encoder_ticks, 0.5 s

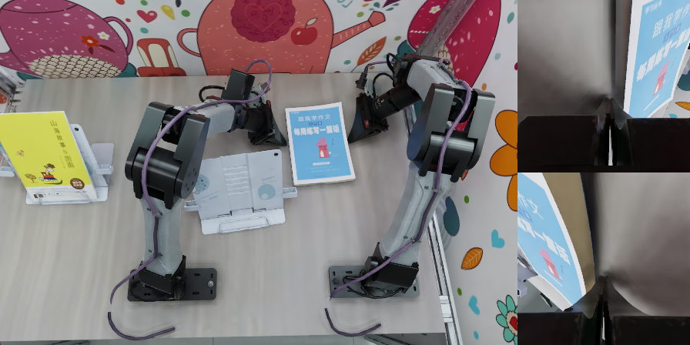R joints -12 134 98 -66 -34 -21, 369 -224 13, -5 59 -80, 7 -80 -59, 0. L joints -20 124 73 -11 39 -34, 363 -36 12, 13 -72 -68, 0 -69 73, 0. Camera -23 28 810, 35 0 -94, -2 -100 -1
1907,3574,3164,1297,1656,1811,0,1815,3455,2875,1928,2494,1660,0

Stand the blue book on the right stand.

1916,3571,3162,1298,1637,1834,0,1809,3454,2876,1919,2482,1664,0
